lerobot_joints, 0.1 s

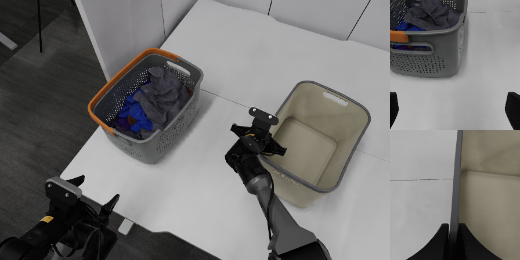R joints 45 126 -108 -53 55 73, 486 -22 200, 75 -12 -65, -11 -99 6, 7. L joints 6 -1 -28 -6 65 5, 107 299 255, 86 0 -51, -2 -100 -3, 100. Camera 5 -28 942, 46 23 -86, 45 -89 0
{"right_j1.pos": 45.0, "right_j2.pos": 125.6, "right_j3.pos": -107.7, "right_j4.pos": -52.8, "right_j5.pos": 55.2, "right_j6.pos": 73.3, "right_grip.pos": 7, "left_j1.pos": 6.2, "left_j2.pos": -1.3, "left_j3.pos": -27.9, "left_j4.pos": -5.5, "left_j5.pos": 65.4, "left_j6.pos": 5.3, "left_grip.pos": 100}

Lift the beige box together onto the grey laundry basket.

{"right_j1.pos": 44.6, "right_j2.pos": 121.3, "right_j3.pos": -101.4, "right_j4.pos": -53.1, "right_j5.pos": 50.6, "right_j6.pos": 71.9, "right_grip.pos": 0, "left_j1.pos": 4.6, "left_j2.pos": 4.9, "left_j3.pos": -31.2, "left_j4.pos": -7.5, "left_j5.pos": 63.2, "left_j6.pos": 7.6, "left_grip.pos": 58}
